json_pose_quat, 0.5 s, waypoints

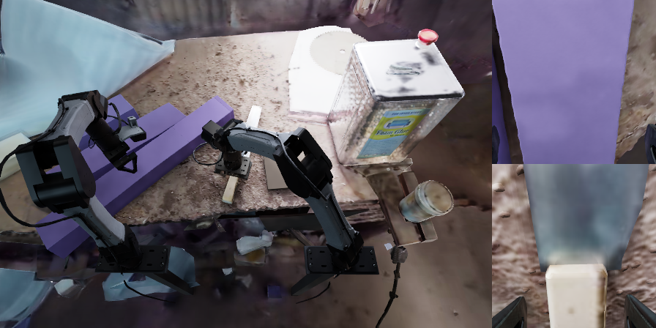R 276 15 16, -1 -1 -100, -24 -97 1, 65. L 280 357 108, -8 -14 -99, -70 -69 16, 98. Camera -170 -34 885, 49 1 -87, 1 -100 -1
{"right": {"position": [0.276, 0.015, 0.016], "rotation": [0.004, 0.993, -0.120, -0.005], "gripper": 0.065}, "left": {"position": [0.280, 0.357, 0.108], "rotation": [0.081, 0.920, -0.382, -0.011], "gripper": 0.098}}

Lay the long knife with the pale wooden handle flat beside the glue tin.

{"right": {"position": [0.277, 0.014, 0.018], "rotation": [0.005, 0.993, -0.120, -0.003]}, "left": {"position": [0.283, 0.358, 0.107], "rotation": [0.078, 0.921, -0.381, -0.006]}}
